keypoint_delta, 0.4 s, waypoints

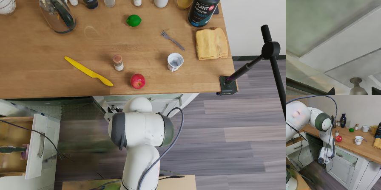R -184 1210 275, -51 57 64, 77 63 5, 53. Camera 1456, 2 95 30, 100 -2 0

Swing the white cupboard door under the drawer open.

R496513504501499504509504501
